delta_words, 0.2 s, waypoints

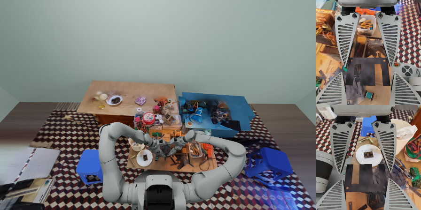R 116 1202 453, -57 82 -5, -9 0 100, 100. L 76 1202 447, 49 87 6, 11 1 -99, 113. Camera 1460, 1 76 65, 100 -2 0

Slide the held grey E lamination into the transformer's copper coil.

R right 19 up 3 ccw 1 close 4 L left 8 up 5 tipaway 0 open 2
